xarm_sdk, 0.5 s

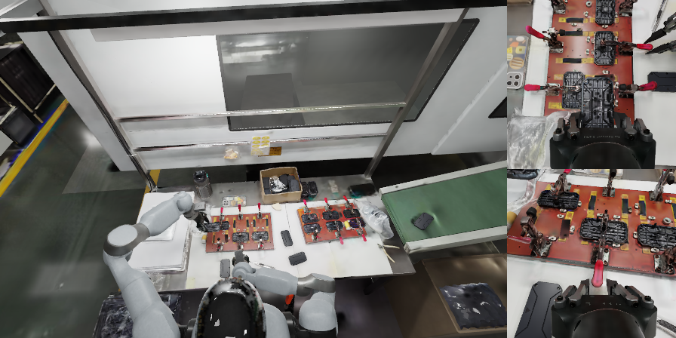R 424 32 281, 57 6 -82, 12 -99 0, 28. L 563 206 391, 2 -27 -96, -100 -1 -1, 56. Camera -60 -54 1649, 64 -2 -77, -6 -100 -3
right.set_servo_cartesian([423.8, 32.5, 280.7, 179.7, -34.8, 6.8])
right.set_gripper_position(236)
left.set_servo_cartesian([562.9, 206.3, 390.6, -179.2, -15.8, -89.9])
left.set_gripper_position(464)

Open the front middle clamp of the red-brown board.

right.set_servo_cartesian([424.1, 33.5, 281.1, 179.8, -34.9, 7.1])
right.set_gripper_position(56)
left.set_servo_cartesian([452.8, 309.4, 392.8, -180.0, -16.1, -81.4])
left.set_gripper_position(330)
